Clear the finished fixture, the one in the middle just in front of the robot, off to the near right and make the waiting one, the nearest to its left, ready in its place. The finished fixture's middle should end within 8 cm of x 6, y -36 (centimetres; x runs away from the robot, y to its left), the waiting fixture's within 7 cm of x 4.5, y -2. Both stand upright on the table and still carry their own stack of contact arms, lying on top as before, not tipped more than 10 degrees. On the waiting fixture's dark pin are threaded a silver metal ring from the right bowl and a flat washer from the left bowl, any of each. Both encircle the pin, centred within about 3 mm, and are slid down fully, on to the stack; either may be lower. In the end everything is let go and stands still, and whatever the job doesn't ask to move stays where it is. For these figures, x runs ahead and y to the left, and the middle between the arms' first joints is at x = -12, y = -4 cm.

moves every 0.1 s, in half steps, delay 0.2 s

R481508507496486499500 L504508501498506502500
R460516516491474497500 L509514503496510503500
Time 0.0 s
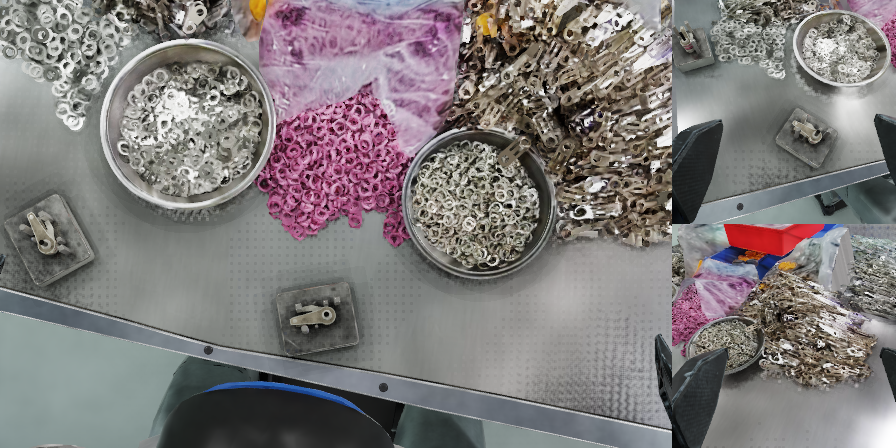C582 R569697262474525593597504526083e546706200 L430702279540558570588496453082e423698215

R429528527485452492500 L513526504493520505500
R410536534482440491500e540476498 L515534506491526507500e488478490
R397542538480430487500e554470506 L519544507492532511500e484472490
R393544539482428487500 L528544508491536509500
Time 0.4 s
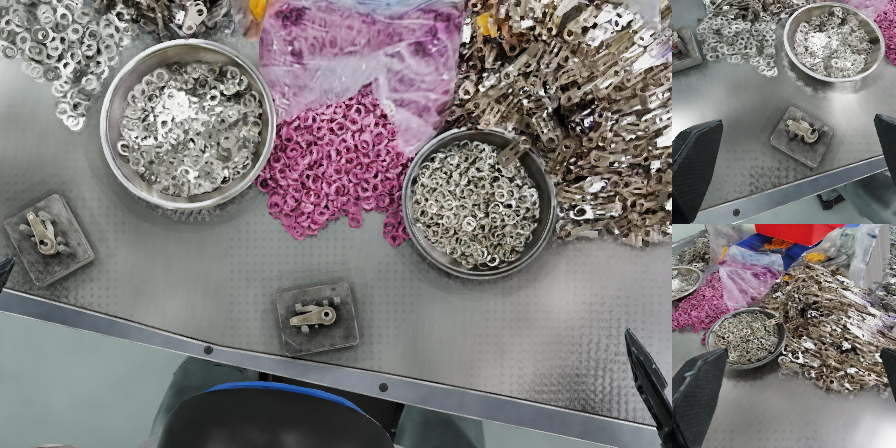C582 R561700265459531586590503542083e549705201 L431705279544561565584496446082e423698215

R390544535483430484500 L530544510494538511500
R394546533483432480500 L526546508492538513500
R394548522482432476500e555470568 L521546507494534513500
R393548514484432474500e553466579 L519542507494532513500
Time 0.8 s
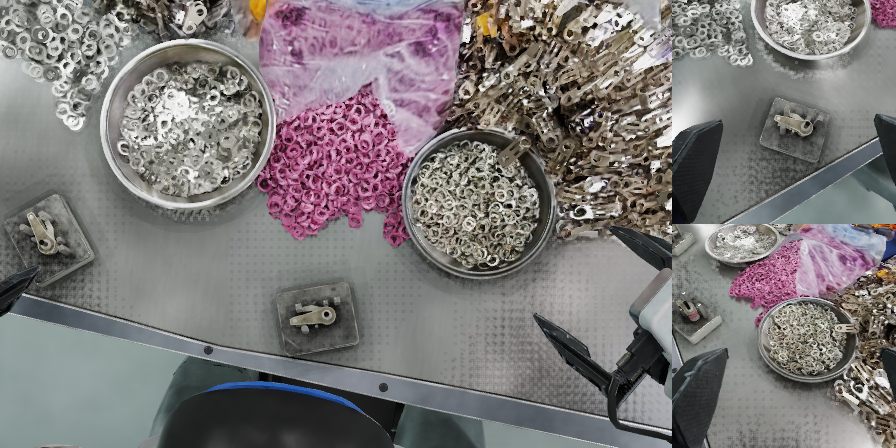C582 R543706272431544557564502576083e559700206 L436712281553568551572497430082e420694215

R386546497486434472500 L517536507496528511500e485480519
R381544488488436472500 L515530506498526510500e482476517
R385544465490442463500 L513524504499520506500
R387544451492446459500 L513516504501516504500
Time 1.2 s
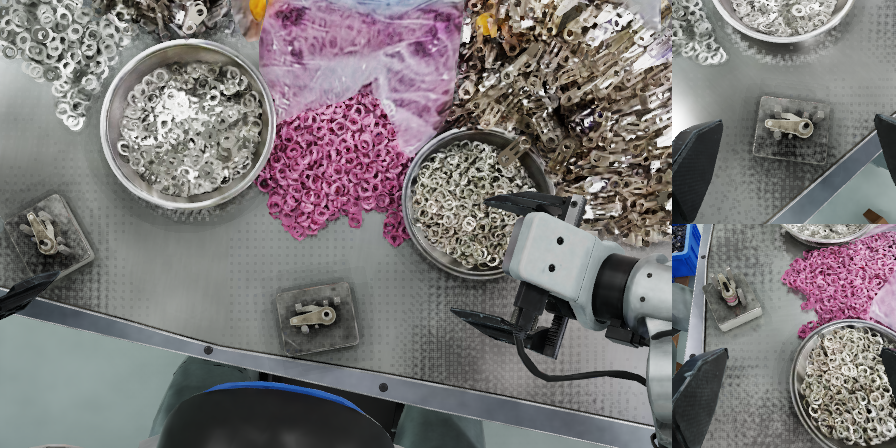C582 R524713275423560522528501596083e566696221 L439720282555574538558499418082e418692219

R402538444496454460500 L509508505500510502500
R415534448498462462500 L503502504
R439528459499474470500 L499498504
R457522468500480476500 L499494504
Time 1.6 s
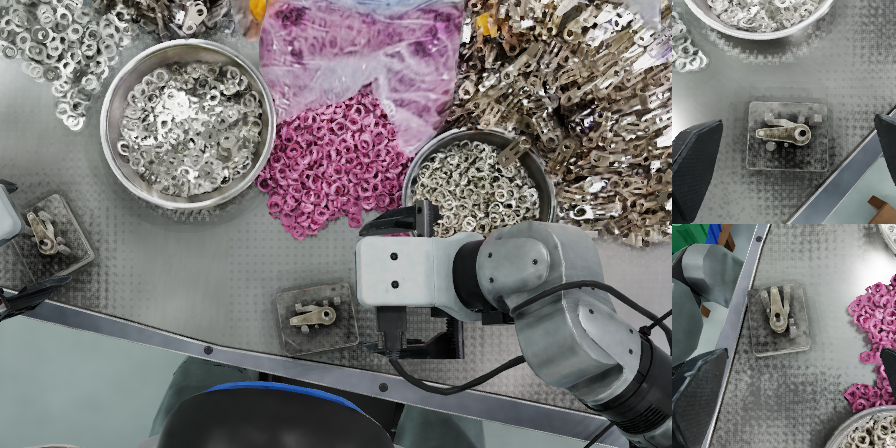C582 R504719268435576497495501600083e564694240 L441723282557575532551498414082e417690221

R481514485500492486500 L499494504
R491504497503498493500 L499494504
R499498506 L499494504e496490499
R497494509506500501500 L498496502e496490499
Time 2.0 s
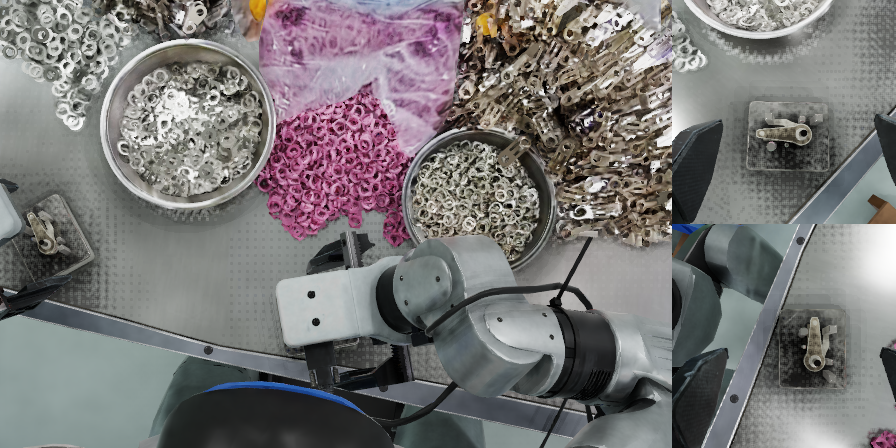C582 R497723262447584488484504599083e557694251 L441723282557575532550498414082e417690221

R498494510506500501500 L500496502
R498494510506500501500
R498494510
R497496507
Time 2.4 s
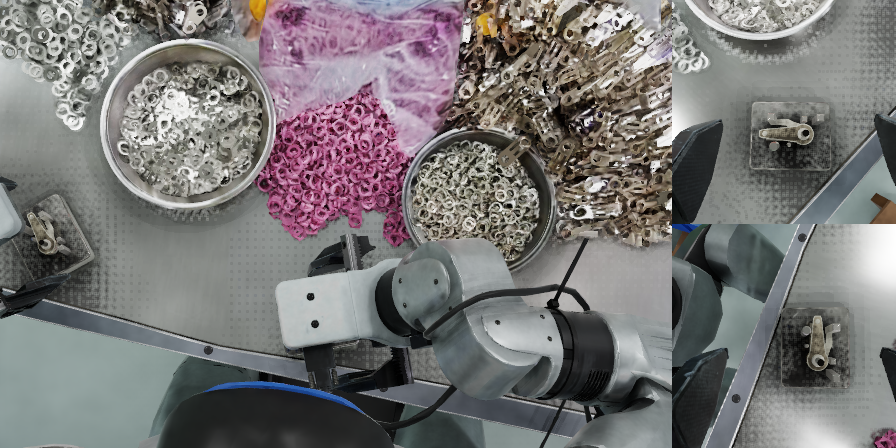C582 R497723262447584489484504599083e557694251 L441723282557576532550500413082e416689221

R499496504
hold
hold
hold
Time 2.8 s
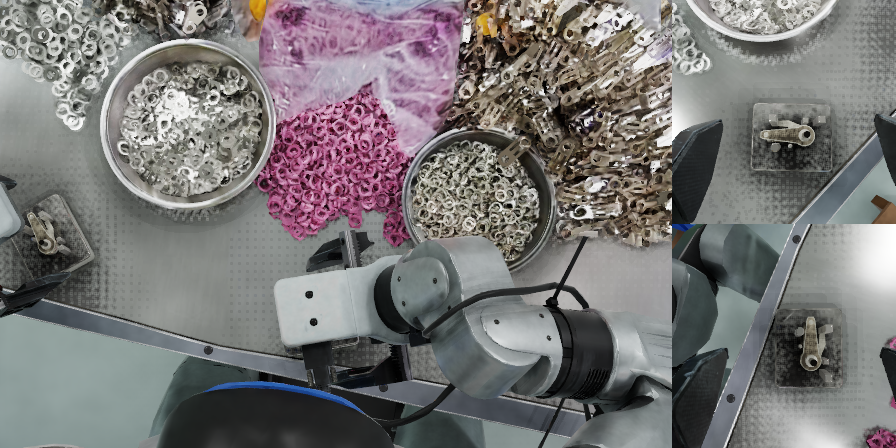C582 R497722262447584490484502599083e557694251 L441723282557575533550500413082e416689221

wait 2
R494518503500498500495 L500518500
R489536508500496500495 L498536500
R489556508498496500492 L498554500500502502500
R488564504498494500495 L498562500
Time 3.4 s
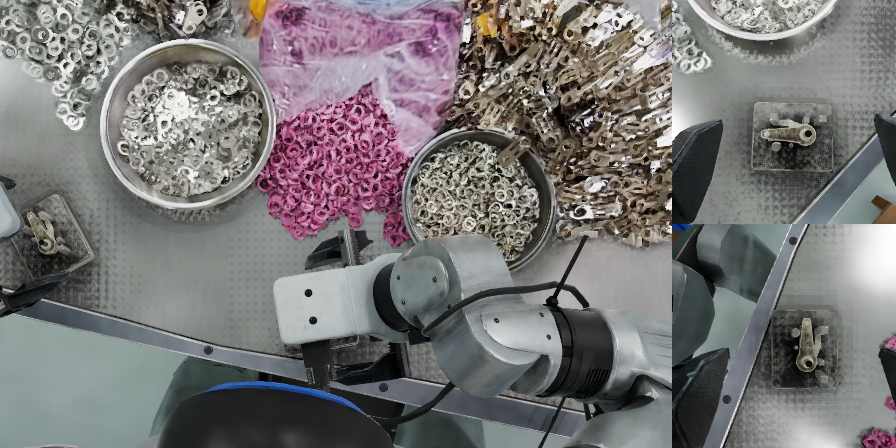C582 R496723263447584491484501599080e557694251 L440724282557575533550500414082e416689221

R492560501 L500556498
R496550499 L502548498
R499532496498498500460 L504530497498504500460
R499516494498500500460 L504516497500504500460
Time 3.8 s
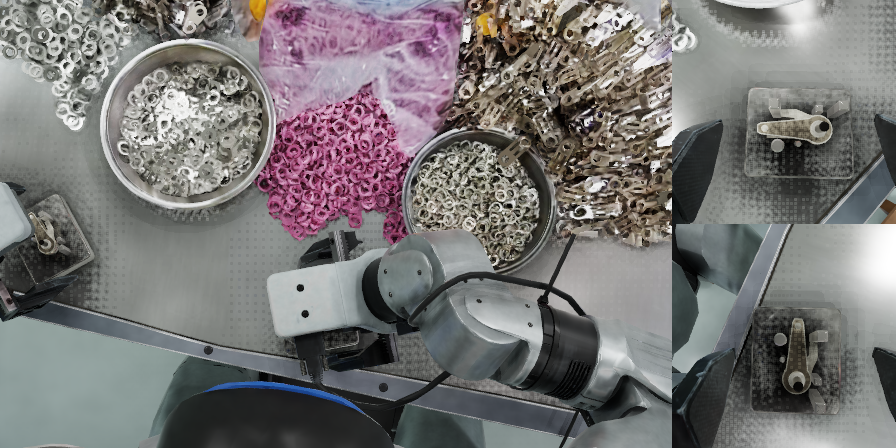C582 R495733265447584490482501598074e556697248 L440733283557575533550500414082e418693221

R499506494498500500460 L504506497500502500460
R499504496498500500460 L504504497500500500460
R499504496498500500460 L502504498498500500460
R499504496498500500460 L502504498498500500460
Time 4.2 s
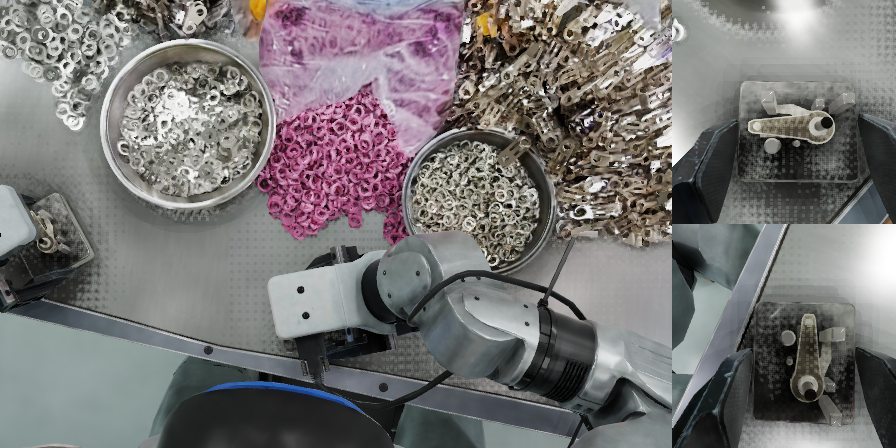C582 R495735265447584489481501598054e556698247 L440735283557575532549500413064e418694221

R499504496 L502504498
R499504496 L502504498
R499504496 L502504498
R499504496 L502504498
R499504496 L502504498
R499504496 L502504498
R499504496 L502504498
R499504496 L502504498
R501486496 L502494498
R501466496 L502482498
R524446496500504500490 L521476493500506500490
R538430500502504502490 L539472492502510500490
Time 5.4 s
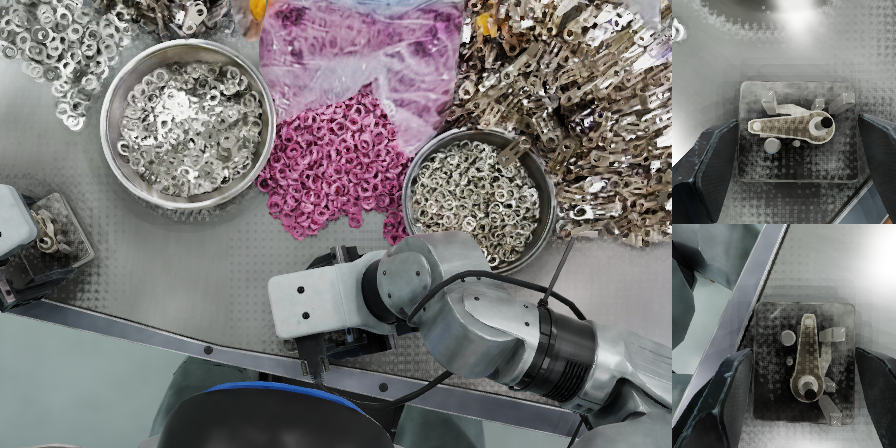C582 R495735265447584489481501598054e556698247 L440735283557575532549500413064e418694221

R575448501502508502490 L567474490506518497490
R593468502501510504490 L579482486504522497490
R609484501501512504490 L588490480502524498490
R604482508505508507490 L590492478502526498490
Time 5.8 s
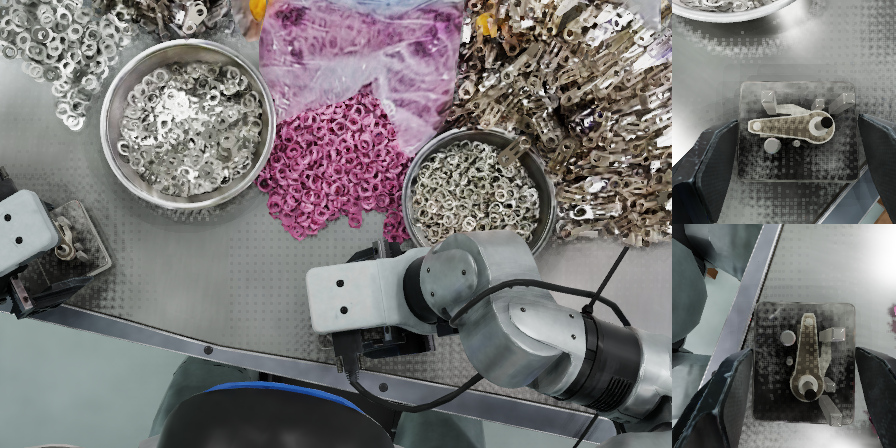C582 R506728265449585492489503599054e563692244 L446733280558577529545499411064e418693221

R607482514507510507490 L590492478504526497490
R610480515509510507490 L588494478502526500490
R612480515509512505490 L590494478502526500490
R616480517509512505490 L589496476502528500490
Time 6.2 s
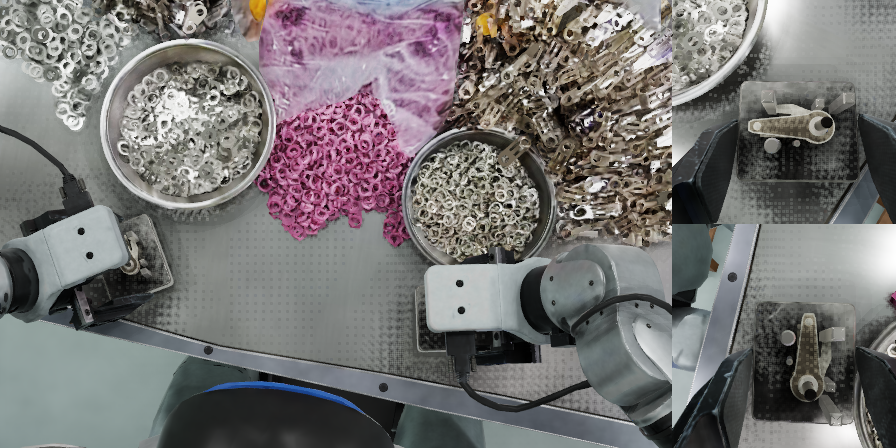C582 R524728264448585494497505600054e572686228 L459732277561576522535499406064e418694223

R618482518509512505490 L587498474500528498490
R620484516507514503490 L585498475500530500490
R620488514506514501490e506474501 L578500478500528500490
R619492510504514501490e506480515 L573500477498526498490
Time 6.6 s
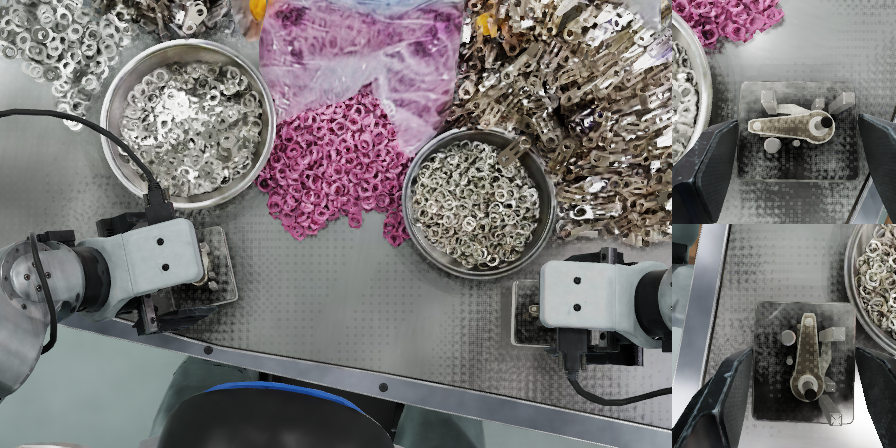C582 R546727265446584501507503600054e574680219 L475731275564576513520500402064e420697232

R584516507504510501490 L555510479498520498490
R545540505503506504490 L542514483500516498490
R518544499 L524520488500510500490
R514534498 L516516496504506497490
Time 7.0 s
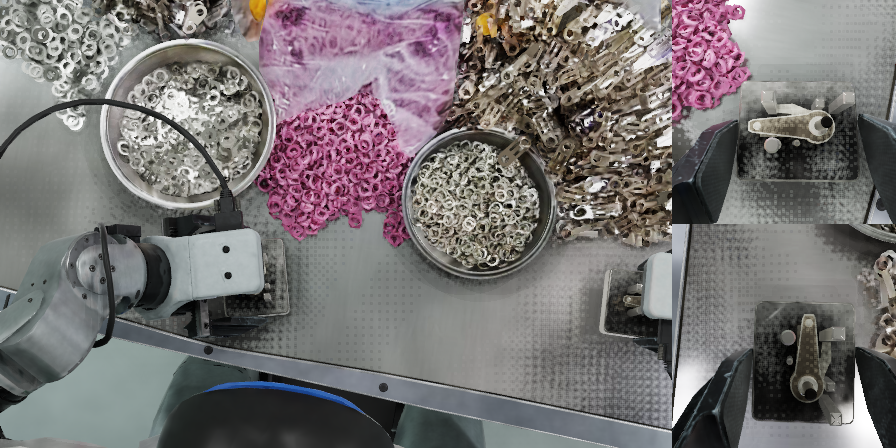C582 R563730266446584507514501599054e575679220 L485732272565576505508499400064e423700241

R510512500e501494508 L512506500504506497490
R507500505e505488505 L508500499
R506498499 L506500497
R504498499 L504500497
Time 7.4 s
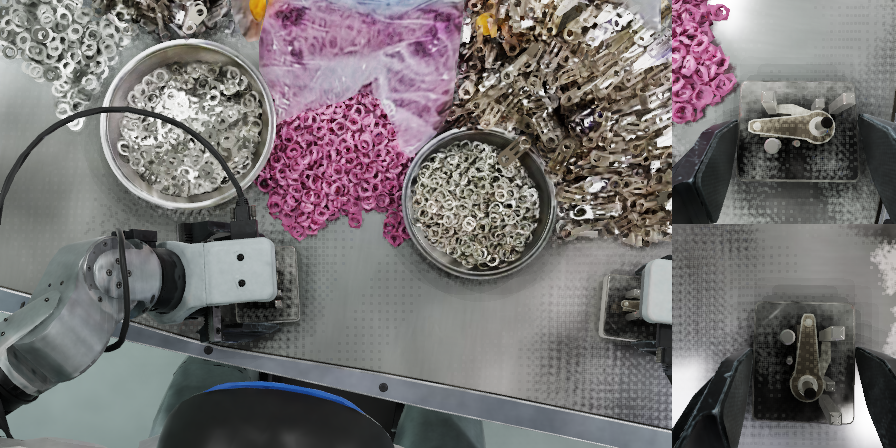C582 R564735266446584506513501599054e574683223 L487735272565576504505500400064e424701241

R504498499 L504500497
R504498499 L504500497
R504498499 L503500495
R504498499 L502500498
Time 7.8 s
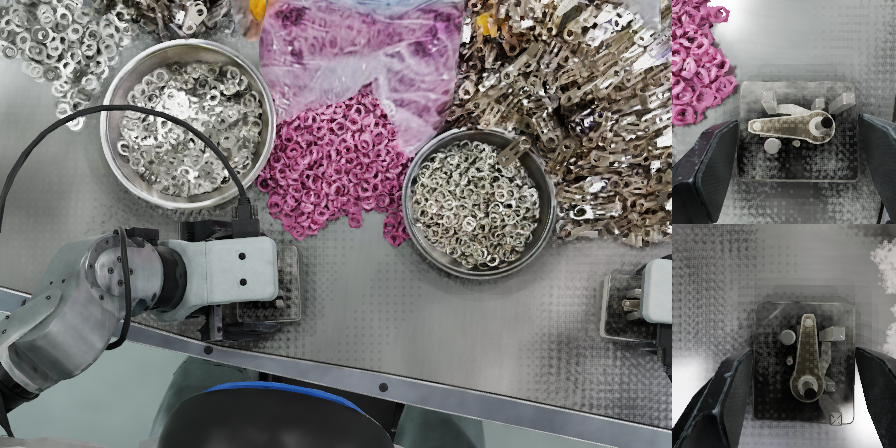C582 R565735266446584506513501599054e574682223 L488735272565576503505500400064e424701242

L502500498
hold
hold
hold
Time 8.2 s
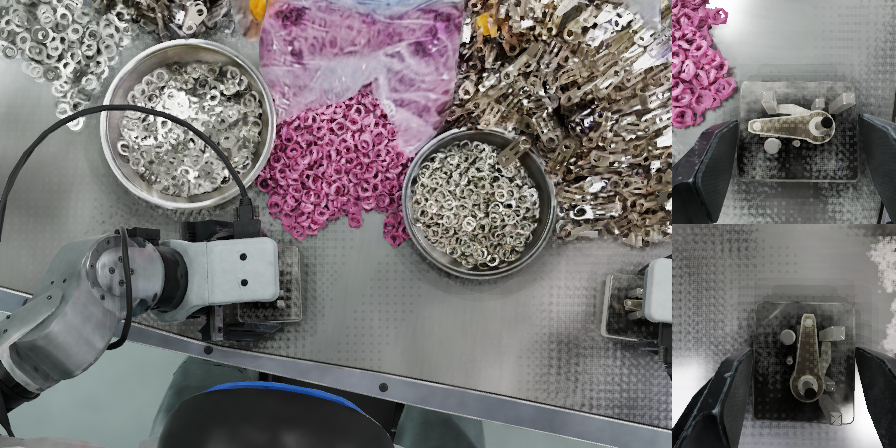C582 R565735266446584507514501599054e574682223 L488735272565576503504500400064e424701242

R500498502502500500514 L500500498500500500514
R500498502502500500513 L500500498500500500513
R500498502502500500512 L500498498500500500511
L500496502
R498478500 L500476502
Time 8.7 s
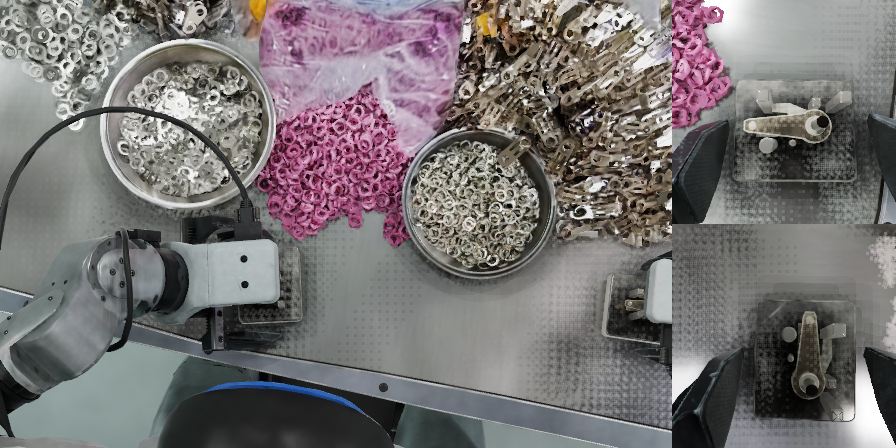C582 R565735266446584507515502599065e574682223 L488735271565576502504499400075e424702242

R498456500e512454496 L501454504
R482434513e514436498 L492430515
R461428522 L484420525
R420456545499502506500 L463446562
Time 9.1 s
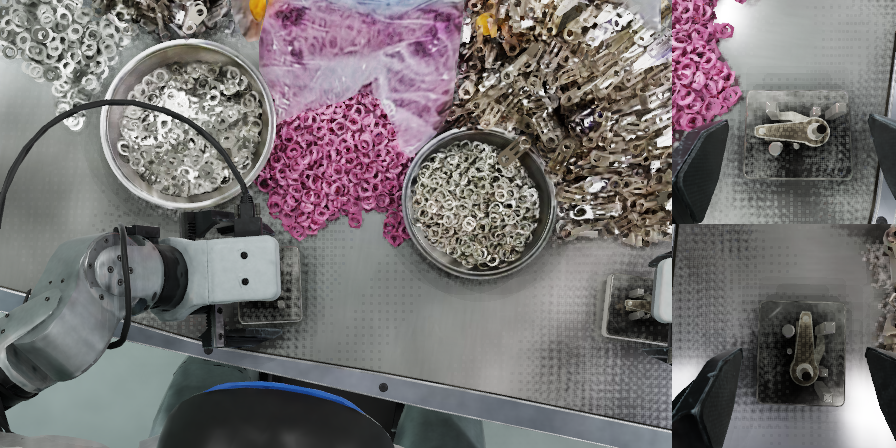C582 R566730266447585507514500599066e575678222 L488730272565576503504501400075e424701244

R398482562 L450478593498496500500
R385510570498512502508 L437506617497488509500
R392526561495520497508 L438514623500484514500
R409532552493524493511 L442522608499482518505
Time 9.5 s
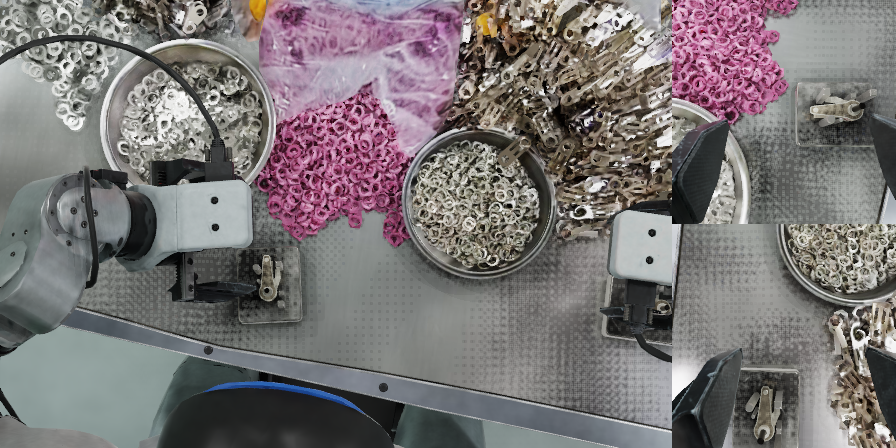C582 R552722275445583509515499599068e576673226 L482722283565576503504500400075e424696251

R422530546495524493507 L445526591497480521505
R445526537495520493507 L456522570497484517504
R458520529497514494500 L466516556498486512500
R480510517499508494500 L479508532499492506500
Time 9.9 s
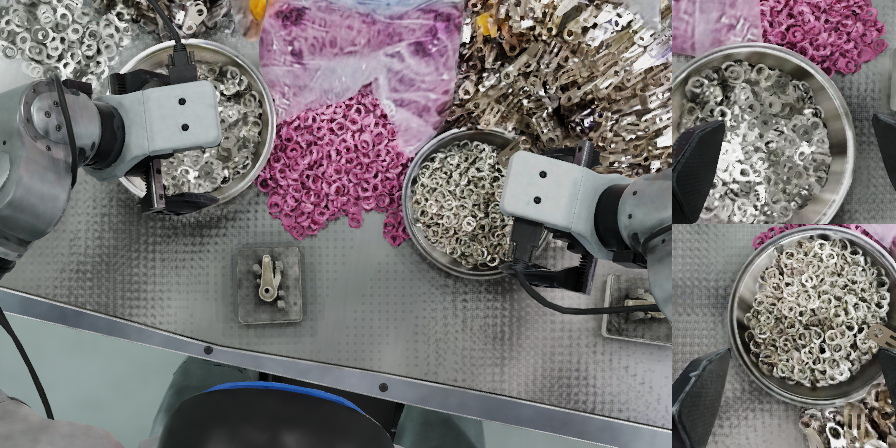C582 R535726285446583513526502596080e573680235 L474726300556582508513500401080e425692258

R491504509 L489500518501496504500
R499500506 L496494511
R497496509 L496492511
R497496509 L498492510
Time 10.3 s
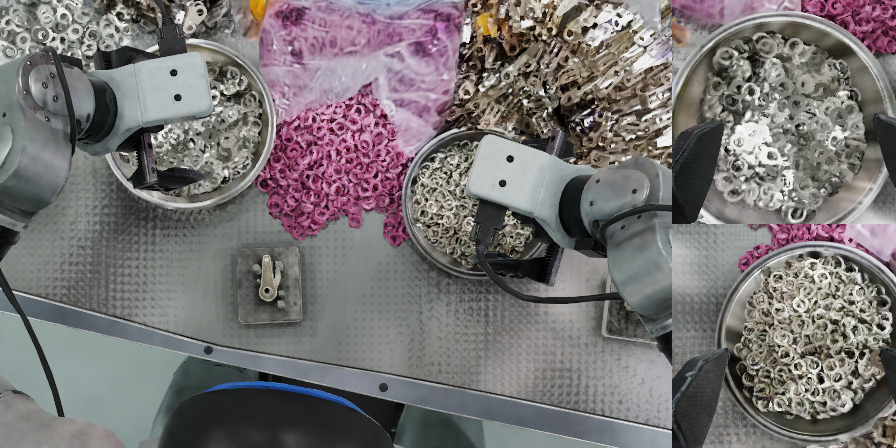C582 R532728287449585514532504595082e571682239 L471728305552585508517499401081e427691261

R497496509 L497490509
R497498505 L497492509
L497494507
L499494504
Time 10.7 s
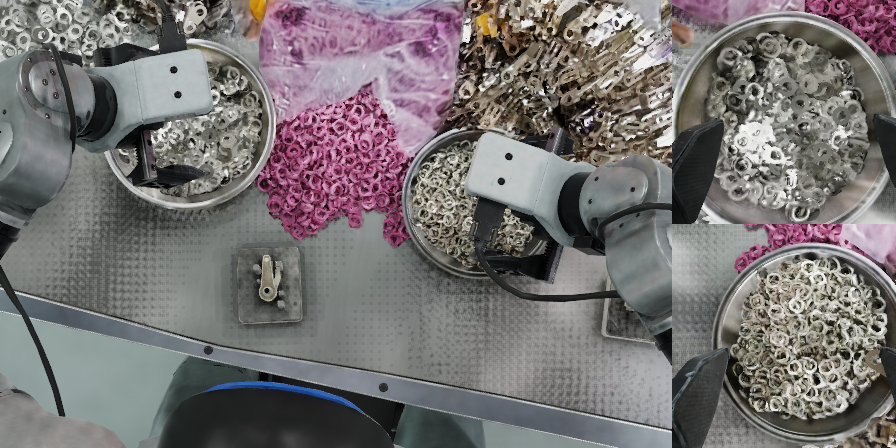C582 R532728287450585514532503595082e571682239 L471728305552585508517499401081e427691261

L498496502
hold
hold
hold
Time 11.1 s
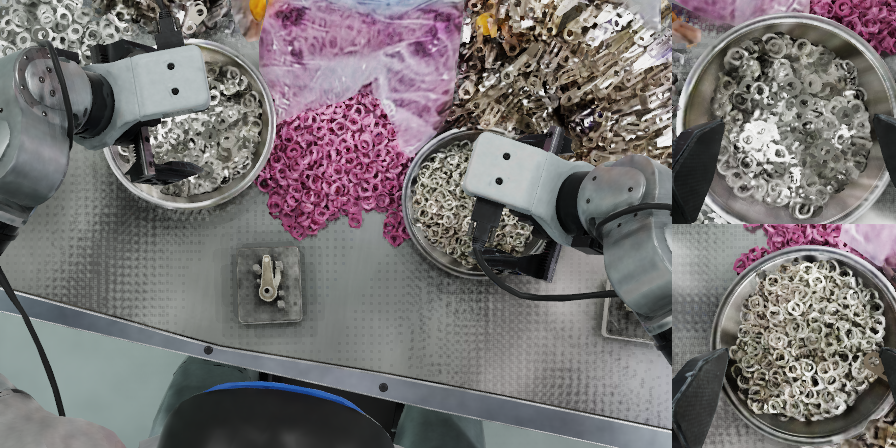C582 R532728288450585515531502595082e571682239 L470727306552585509518500402081e427691261

hold
R494500511500508500482 L497502492500502500482
R485500523500518500482 L490504485500504500482
R480500527500524500469 L486506478500504500470
R482502527498528500478 L488506477500506498479
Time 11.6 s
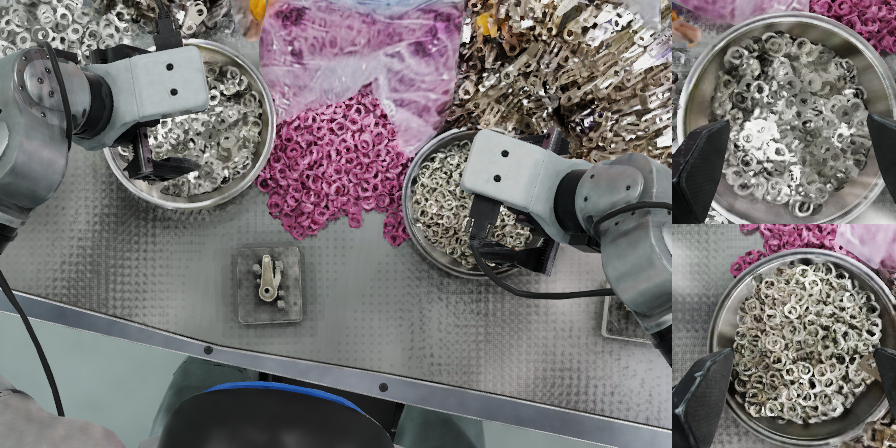C582 R531728289450585517534501594071e570683240 L470727305552585509517500402069e426691261

R482502529498528500468 L490508475500506498469
R483500533500528500478 L488512476500506498479
R484512529500522500483 L491522479500504498487
R488522526498516500493 L494530487
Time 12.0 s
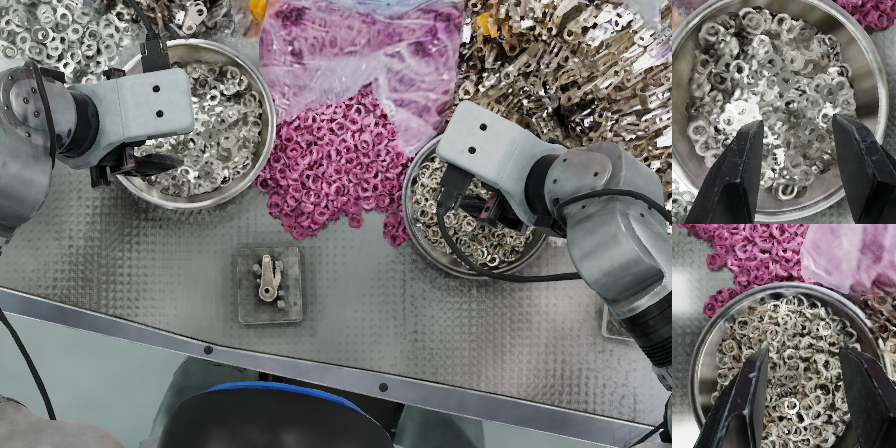C582 R527728293453585523545501589036e568686244 L467729302551585508515500401035e424691257

R497518517498508500500 L499522494
R503510508 L500512498
R504504501 L500504500
L500504498
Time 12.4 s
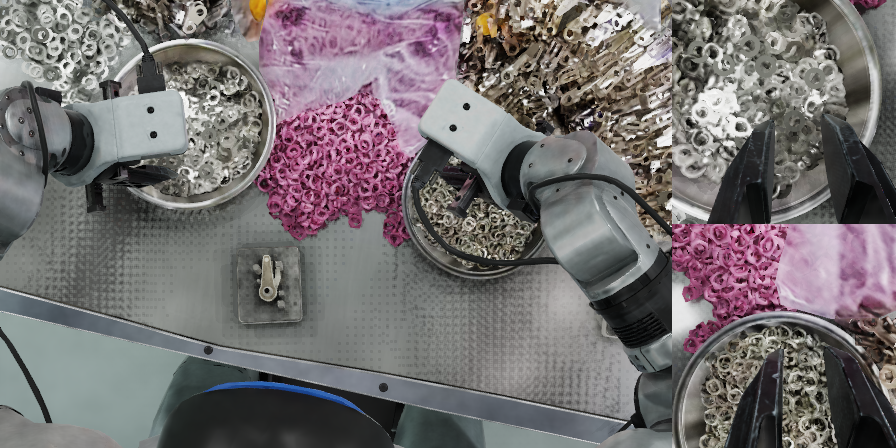C582 R524731298455585526554502584020e564689248 L466732299552585506513500401023e423692254

L500504498
L500504498
hold
hold
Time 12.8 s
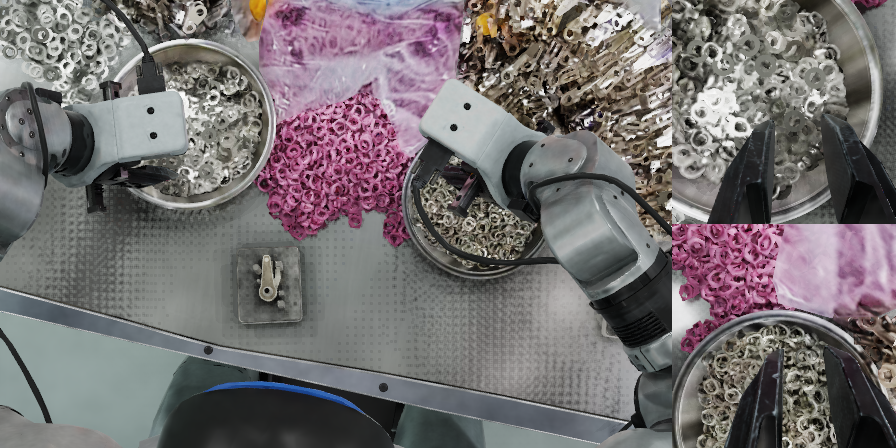C582 R524731298455585527554502584020e564689248 L466733299552585506513500401023e423692254

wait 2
R504506499 L498506500
R506510497 L498512500
R506516497 L498516500
R504516497 L498518500
R502514498 L500516498
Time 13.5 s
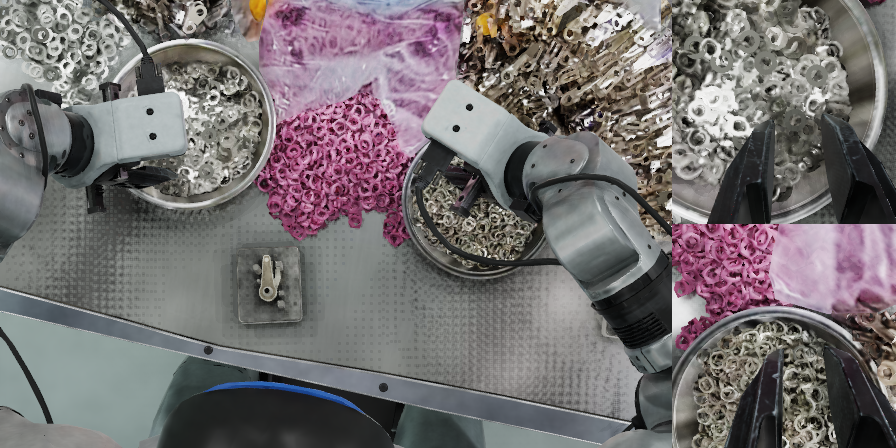C582 R525732298455585527554502584020e564689247 L466734299553585507513500401023e423693254

R498512498 L500514498
R496508499 L499510496
R497508496 L499508494
R499508494498502500481 L499508494498500502477
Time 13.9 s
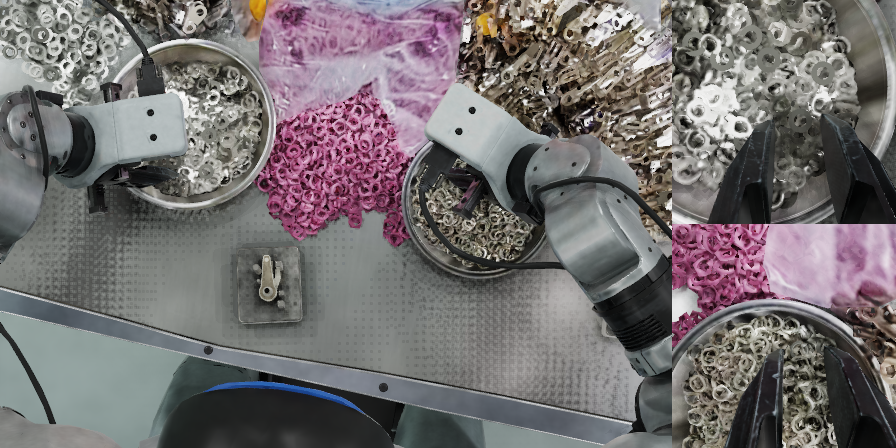C582 R526733298455585528554501584020e564690247 L466735300553584507513501401022e423694253

R499508494498502500481 L499508494498500502477
R499508494498502500492 L499508492496502501489
R499508494496500501492 L499508492496502501489
R499508494496500501492 L499508492496500501488
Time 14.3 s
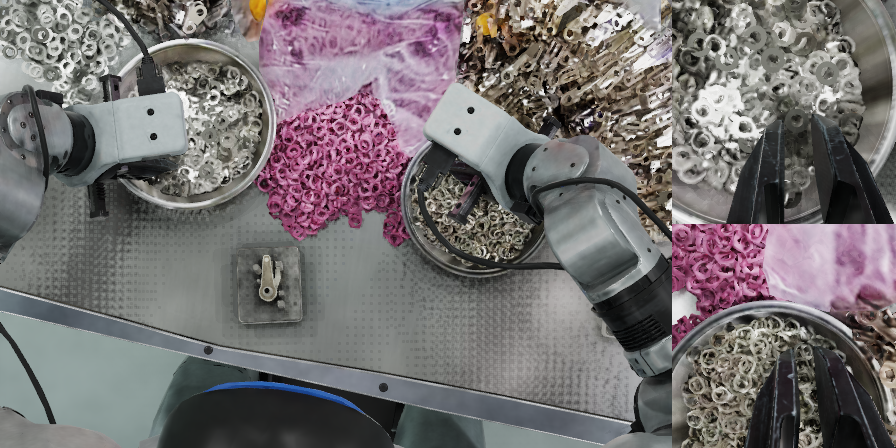C582 R525733298455585528554500584009e564690246 L465735300553584509513502401012e423694253

R499508494 L499508492
R501508494 L499508492
R501508494 L499508492
R501508494 L499508492
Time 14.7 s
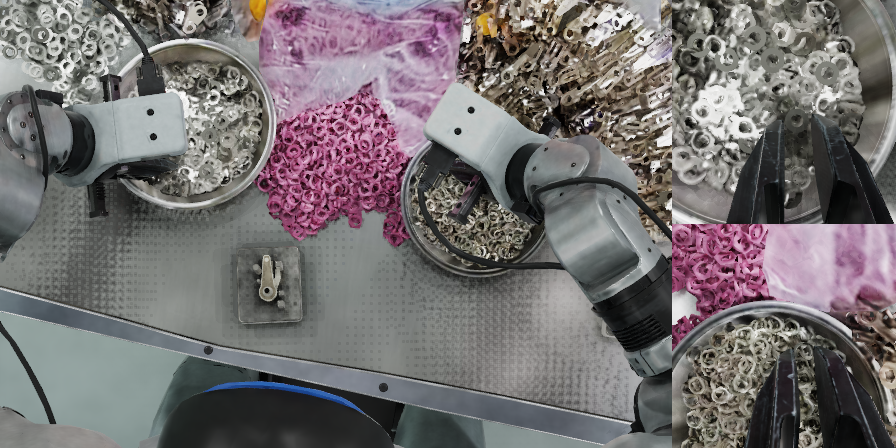C582 R525733298455585528554501584009e564690246 L465735300553584509513502401012e423694253

R501508494 L499508492
R501508494 L499508492
R501508494 L499508492
R501508494 L499508492
R501498494 L499488492
R501490494 L499468492
R501476494 L506440487498502500490
R497462496 L514418488502504498490
R493452495502494502492 L540432455503512495490
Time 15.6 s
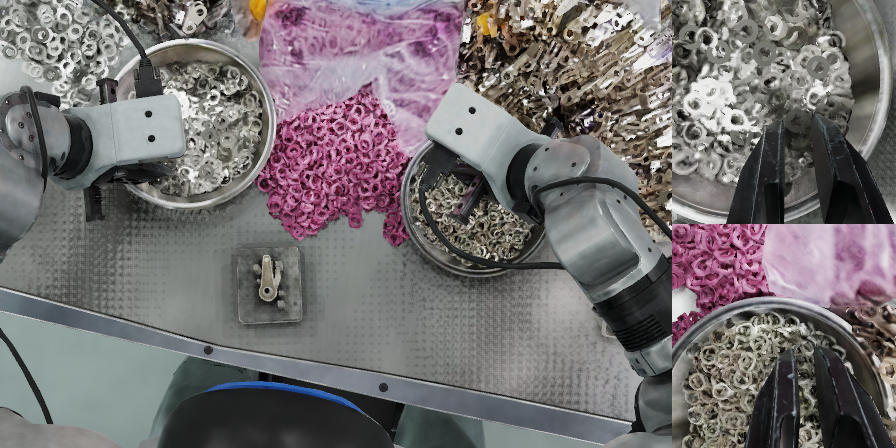C582 R526733298456585528554501584009e564690247 L465735299552585507514500401012e423693253

R492452489502490502492 L561456424501520496490
R492462475500480502492 L578476401501526496490
R489470465501472504492 L579482399503524495490
R486480464501470504492 L570494404501522496490
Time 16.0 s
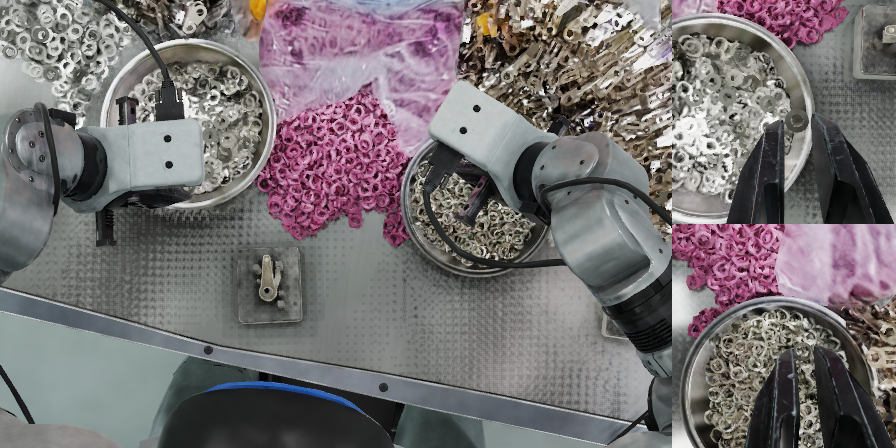C582 R526727296456586526552501585009e566686247 L472724290553585502505499400012e421690253

R484490462501470504492 L560498414500518498490
R487496468498474502492 L543506435500510500490
R492496473500478502492 L533510448
R494498485500488502492 L515510469
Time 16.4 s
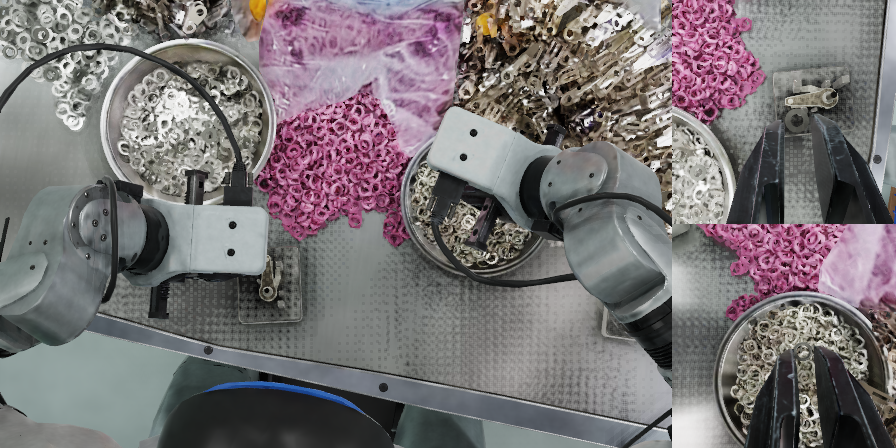C582 R525724291452585519538501592009e568683245 L484722275556583497494501400012e424693255

R497498492500494502492 L507506483
R497498496 L502502488
R498498498 L503500491
L501500496
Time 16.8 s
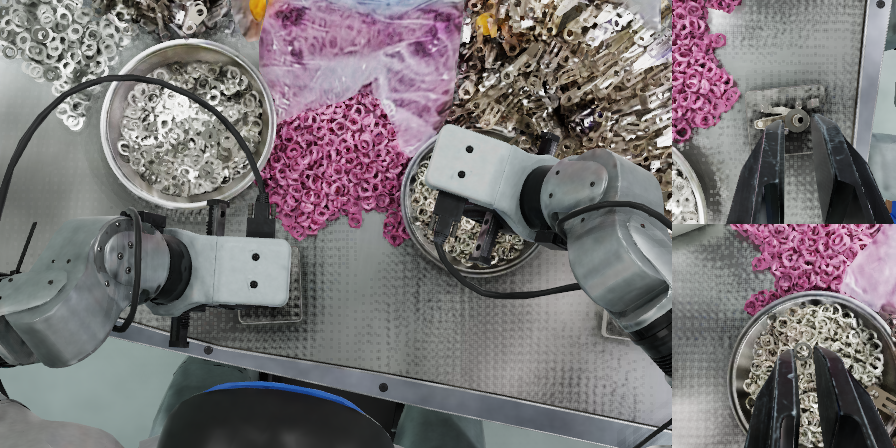C582 R524724288450585516532501595009e569682243 L487724270555583497493500400012e425693257

hold
hold
hold
hold
